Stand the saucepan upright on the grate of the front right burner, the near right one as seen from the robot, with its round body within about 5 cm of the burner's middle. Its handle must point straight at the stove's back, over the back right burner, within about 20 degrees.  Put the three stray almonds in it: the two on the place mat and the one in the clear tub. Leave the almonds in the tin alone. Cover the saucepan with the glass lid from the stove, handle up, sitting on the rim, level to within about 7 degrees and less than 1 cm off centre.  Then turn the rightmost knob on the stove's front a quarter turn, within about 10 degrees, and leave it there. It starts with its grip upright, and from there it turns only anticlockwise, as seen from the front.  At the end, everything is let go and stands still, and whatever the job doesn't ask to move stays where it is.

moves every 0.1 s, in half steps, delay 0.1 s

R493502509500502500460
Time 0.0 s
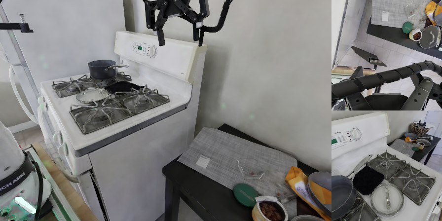C531 R510520357517598487585479452089e392454309

R486504519502504500460
R463508545502512500460
R445512571504518500469
R417518602506524503479
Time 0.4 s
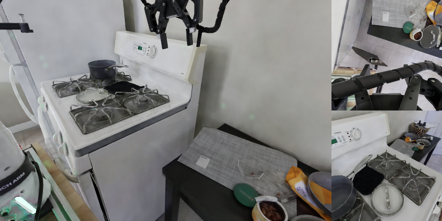C531 R508521360517598487584478450062e392453309

R397522620508530505488
R386524629510532505500
R382526631510534505500
R382526631510536505500
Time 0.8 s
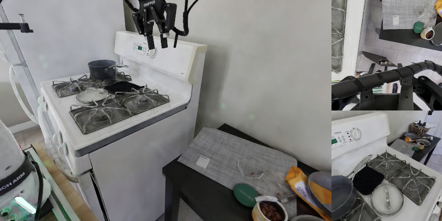C531 R494525378515598488577481439045e391453311

R384526629510538505500
R386528629508538505500
R388528629507538507500
R390528634507538507500
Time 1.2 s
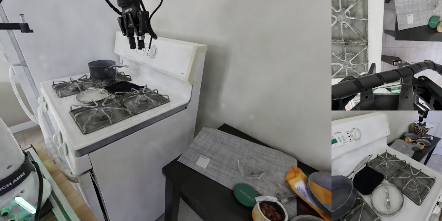C531 R477529398512599490565484426045e390453314

R396524638507538507500
R397522644510538505500
R398522649510536505500
R398522650510536505500
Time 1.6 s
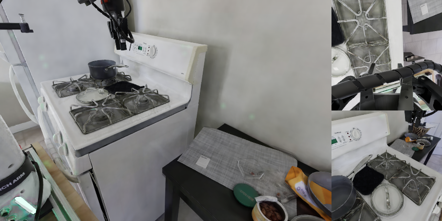C531 R459533417509599491551488415045e393453320

R398522652511538507500
R398524654511538507500
R398524654511538507500
R396524654509538507500
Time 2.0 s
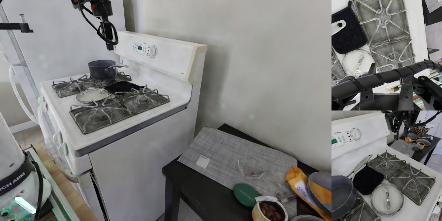C531 R443537437507600494536492407045e397453329

R396524656509536507500
R400532657509536507500
R406540657510538505500
R412556654508538505500
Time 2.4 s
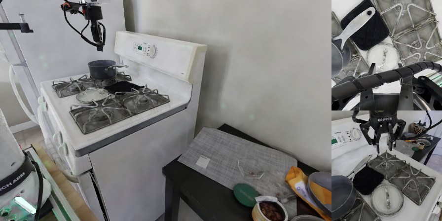C531 R426542457503600498519497402045e403456342

R416570652508538503500
R427582643508536503500
R434588634508536503500
R450582614508530503500
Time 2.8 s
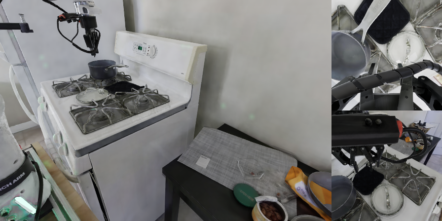C531 R413552476501600501501501400045e409462357

R462572597506526503500
R479550572506520501500
R490532555504514498500
R498514538504510498500
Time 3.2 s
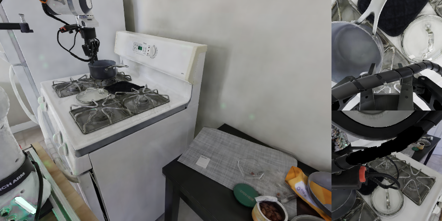C531 R406564487499600503489502401045e411469368

R503500526504506498500
R506494521
R506492517
R505494515
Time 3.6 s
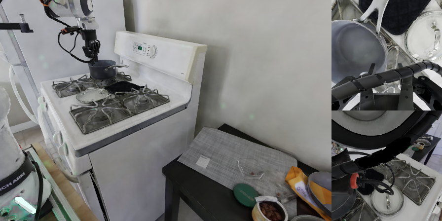C531 R405565490499600503487503401045e412471371

R505496513
R503498510
R501500508
R501502506
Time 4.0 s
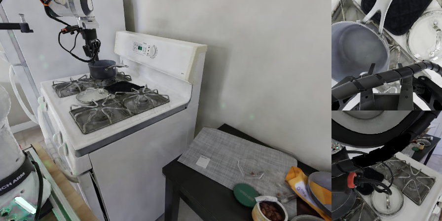C531 R406565491500600504486504401045e412471371

hold
hold
hold
hold
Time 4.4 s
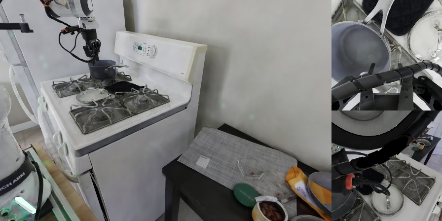C531 R406565492500600504486504401045e412472372

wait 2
R500510498
R500520498
R500546498
R500568496
R501582494
R499586492498502498500
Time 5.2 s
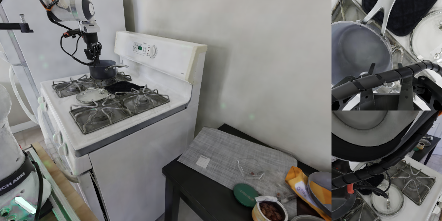C531 R406571492500600505486505401045e412473373

R499568492
R499550492
R499526492
R501510492
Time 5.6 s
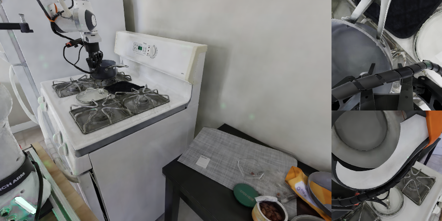C531 R406581493500600504485504401045e413476376

R501502492500500500460
R501498490500500500460
R501498490500500500460
R501498490500500500468
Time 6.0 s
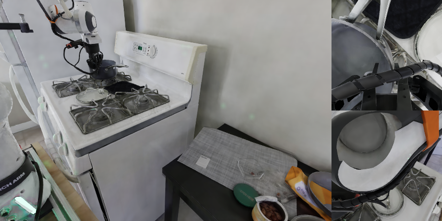C531 R406582493500600504485504401028e413477377

R501498490500500500477
R501498492500500500487
R501496492502500500492
R501496494502500500492
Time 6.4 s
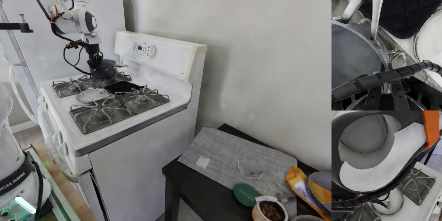C531 R406582492500600504485504401008e413476377

R501496494500500500492
R501496494
R500496496
hold
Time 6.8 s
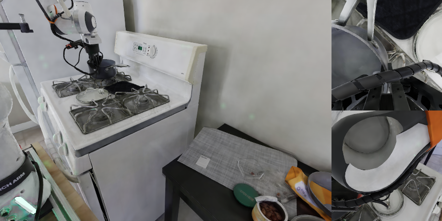C531 R406582492501600504485504401008e413476376

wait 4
R498488500
R498478500
R500450496
R503422492500498502493
R513404475502488502493
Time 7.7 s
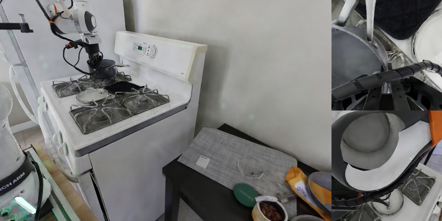C531 R406581491501600503485504401008e413475375

R520398460502478502493
R536418425502462500493
R547442396500452500493
R560464365500438500493
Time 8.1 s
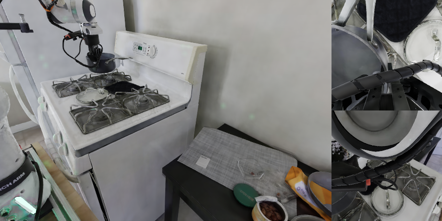C531 R410570485500600504496504400008e412469367

R568476348502430500493
R572480341506426501493
R575480337508424499493
R575478337510422499493
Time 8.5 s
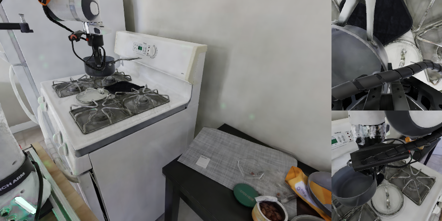C531 R421569463497600500529501404008e409460352

R573476339510420497493
R574474341510420497493
R574472345512420497493
R573472353512422497493
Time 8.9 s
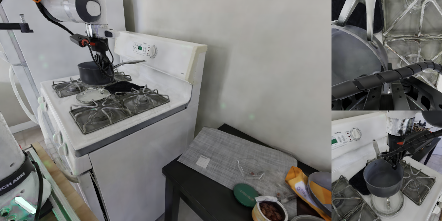C531 R433570437495600498563502422008e401454335

R570472360512424497493
R562480382512432499493
R552486399512438499493
R539510430510452499493
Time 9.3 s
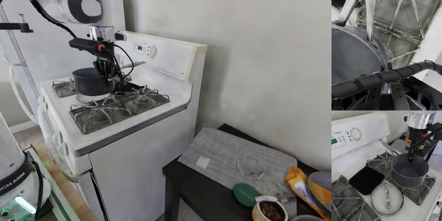C531 R444570414495600498586503449008e393453321

R531530453510462499493
R522540482508474497493
R516542502508482497493
R514536518506488497493
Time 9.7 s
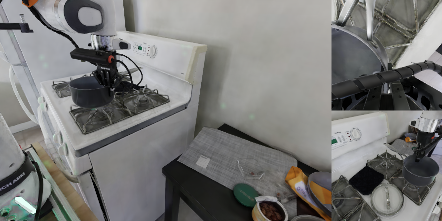C531 R447576403495600499593505464008e392453316

R513530525506492499493
R515522530506494499493
R515516532506494499493
R515506534506494499493
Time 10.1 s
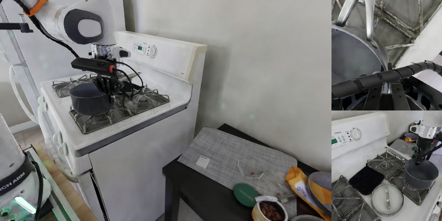C531 R447582401495600499594504466008e393453318

R511506529504496500493
R509506529
R509506527
R509506529
R509506529
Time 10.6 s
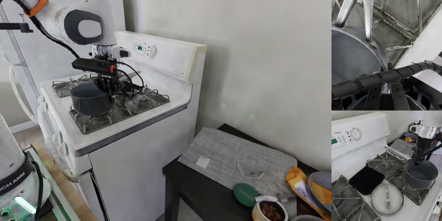C531 R448582402496600500594504466008e393453318

R509506527
R506506523
R503506514
R499506510
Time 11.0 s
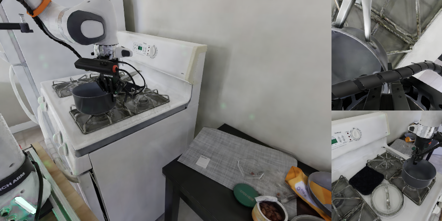C531 R449582404496600501594504467008e395452320

R497506506
R498506504
R498506504
R498506504
R498506504500498500538
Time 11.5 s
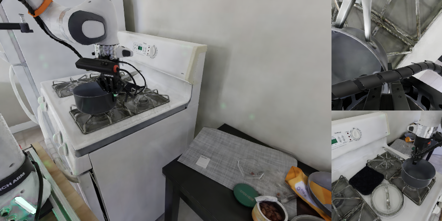C531 R449582405496600501595504468008e395452321

R496506504500498500538
R496506502500498502536
R496500500500500502526
R498482498500500500517
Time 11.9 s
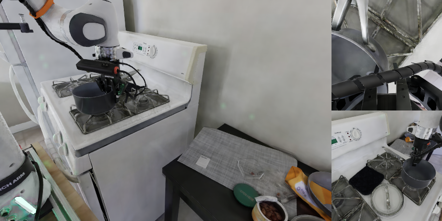C531 R449583405496600501595505468032e396452322

R500466500500500500509
R498432498
R497400492
R500380484
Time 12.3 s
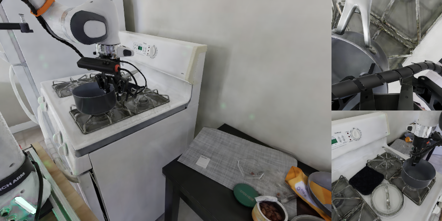C531 R449580407495600502595505468045e395452321

R504370478
R526398464498504498483
R545430452498508498483
R581478434496512498486
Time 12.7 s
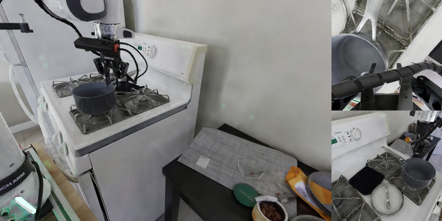C531 R451565407495600504594506467037e391453315

R609512419492514497500
R634536409490516497500
R650550409490518497500
R660556414492520497500
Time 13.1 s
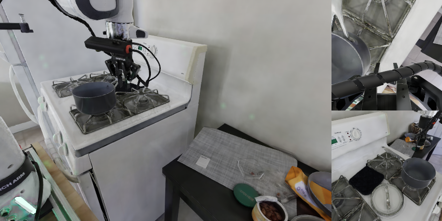C531 R466565398495600505591506460028e393453315

R663558416492520497500
R665558418492520497500
R665558418490518497500
R665558420490518497500
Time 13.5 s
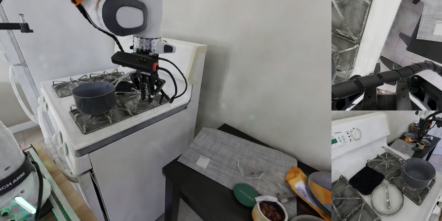C531 R488574386496600505586506449028e404453322

R665558420490518497500
R665558420490518497500
R665556422492518497500
R664556424494518497500
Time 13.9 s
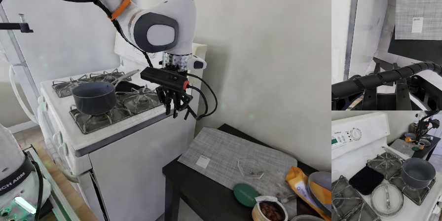C531 R511583374497600503580504440028e420456330

R664556428496520500500
R664558430498520500500
R666558430498520500500
R666558430498520500500
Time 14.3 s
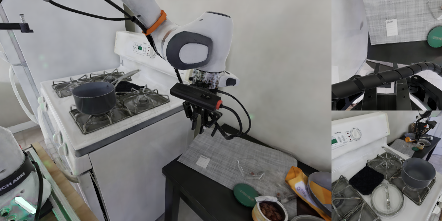C531 R534592362499600501573502432028e436463337

R666558430498520500500
R666556432498522502500
R664554432500522504500
R664554432500520504500
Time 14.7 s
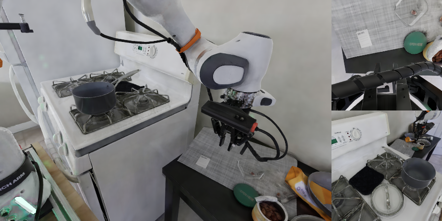C531 R560602349501600500564499423028e455479339

R666554430500520504500
R657570438500518504500
R650584447500514504500
R624592464500510504500
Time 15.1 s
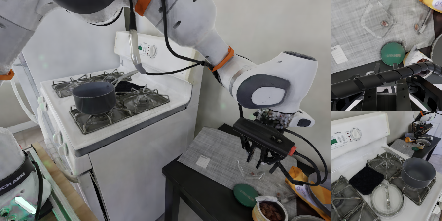C531 R579610340501600500559499419028e468495337

R605596478502508502500
R575586492502506502500
R555574496502506502500
R536560498502506500500
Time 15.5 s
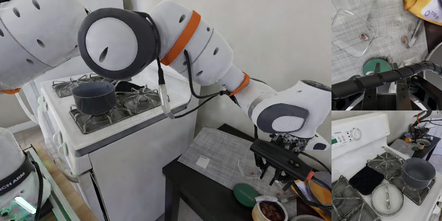C531 R591626336500600499558499418028e478518334

R526548499502508500500
R518536498502508500500
R515526495502508502500
R511516495502506502500
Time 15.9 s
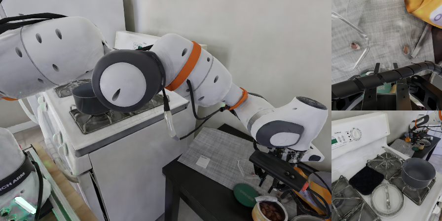C531 R594637336500600499558499418028e480531332

R509510493502506502500
R509498491502508502500
R507488491502508502500
R505482490502508502500e501504488
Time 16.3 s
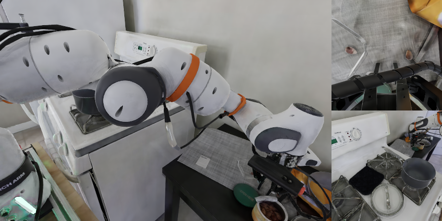C531 R594641337500600499558499418028e480537332

R503480490502508502500
R503480492502508502500
R503480490502508502500
R501482490
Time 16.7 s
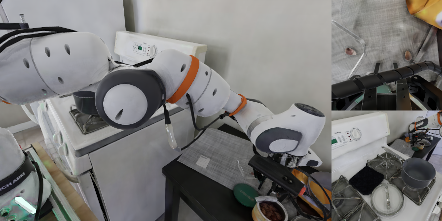C531 R595641337500600500557500418028e480538331

R501488492
R499494494
R496498498
hold
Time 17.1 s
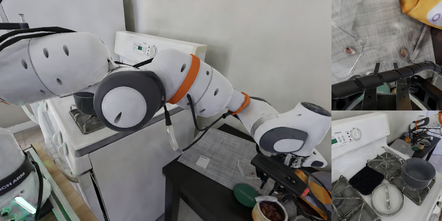C531 R595639336500600501554501416028e480538330

hold
hold
hold
hold
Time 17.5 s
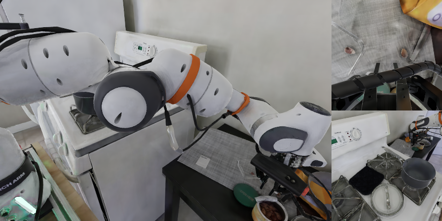C531 R595639336500600500555501416028e480538330

R496504500
R492506499
R490512499
R490514499
R488510497
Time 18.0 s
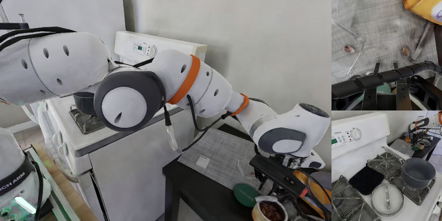C531 R594641335498600500555501416028e480538330

R486504495
R483502490
R479502488
R477502488
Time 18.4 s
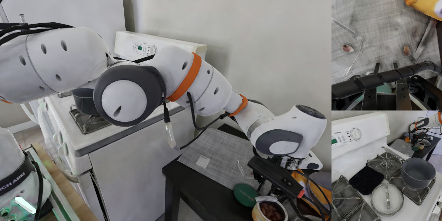C531 R593642335499600500554500416028e480535331

R477502488
R481502490
R485502492
R488502495
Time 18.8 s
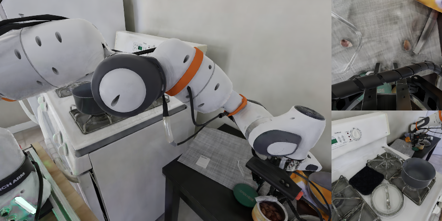C531 R591642334499600499553500415028e480531331

R492502497
R494502497
R496502498
R496502498
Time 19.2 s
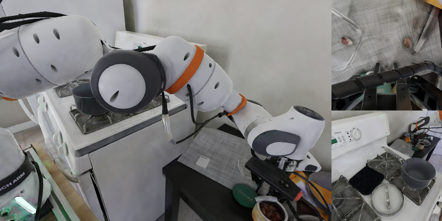C531 R591642333499600499554500416028e480530331

hold
hold
R498508500
R500516502
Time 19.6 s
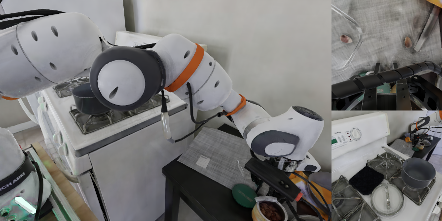C531 R590642333500600499555500417028e480529332

R500516502
R500516502
R500516502
R500514502
R500516502502500500472
R500516502502500500472
R500516500502500500475
